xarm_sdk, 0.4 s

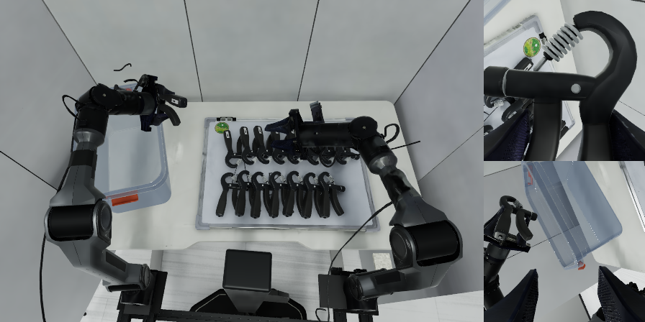R 337 -57 312, 23 89 -40, -38 -30 -87, 46. L 439 236 310, 56 -46 -69, 70 -19 69, 57. Camera -89 6 961, 47 2 -88, 3 -100 -1
right.set_servo_cartesian([336.8, -57.3, 311.9, -114.9, 15.7, -21.7])
right.set_gripper_position(392)
left.set_servo_cartesian([438.8, 235.9, 310.1, 135.3, 12.5, 63.1])
left.set_gripper_position(483)

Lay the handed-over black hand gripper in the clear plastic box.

right.set_servo_cartesian([289.4, -150.2, 245.5, -128.5, -3.0, -23.3])
right.set_gripper_position(396)
left.set_servo_cartesian([468.7, 374.4, 262.8, 152.6, -9.3, 91.2])
left.set_gripper_position(135)
